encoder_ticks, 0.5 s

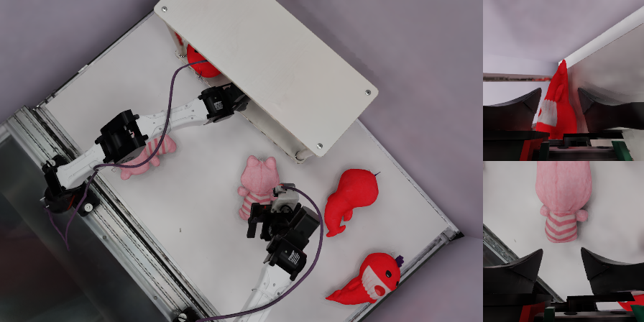R joints 13 112 91 -54 -28 -28, 377 -154 103, 11 50 -86, 72 -64 -28, 84. L joints -17 150 123 3 -50 50, 649 261 115, 79 56 -27, 0 -43 -90, 83. Camera 394 -41 1191, 4 5 -100, 75 -66 0
2194,3327,3084,1437,1734,1730,84,1856,3750,3442,2080,1481,2619,83

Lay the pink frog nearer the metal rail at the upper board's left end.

2194,3327,3084,1437,1734,1730,84,1850,3727,3427,2079,1473,2609,84
